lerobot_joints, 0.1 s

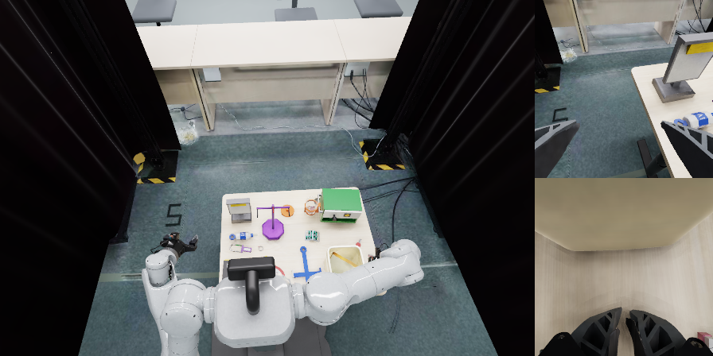R joints -13 -18 -62 -56 36 -41 32, 214 -540 19, 2 34 -94, 100 -10 -2, 11. L joints 119 -78 -123 -132 1 49 -46, 353 315 227, 77 -19 -61, -23 -97 1, 79. Camera -155 -43 1414, 56 -1 -83, -5 -100 -2
{"right_j1.pos": -12.7, "right_j2.pos": -18.2, "right_j3.pos": -61.7, "right_j4.pos": -55.6, "right_j5.pos": 35.5, "right_j6.pos": -41.3, "right_j7.pos": 32.0, "right_grip.pos": 14, "left_j1.pos": 118.9, "left_j2.pos": -77.9, "left_j3.pos": -122.8, "left_j4.pos": -132.1, "left_j5.pos": 1.2, "left_j6.pos": 49.3, "left_j7.pos": -45.9, "left_grip.pos": 100}

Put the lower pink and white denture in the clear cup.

{"right_j1.pos": -1.8, "right_j2.pos": -12.3, "right_j3.pos": -61.8, "right_j4.pos": -61.4, "right_j5.pos": 29.9, "right_j6.pos": -35.7, "right_j7.pos": 37.4, "right_grip.pos": 66, "left_j1.pos": 118.9, "left_j2.pos": -77.9, "left_j3.pos": -122.8, "left_j4.pos": -132.1, "left_j5.pos": 1.2, "left_j6.pos": 49.3, "left_j7.pos": -45.9, "left_grip.pos": 100}
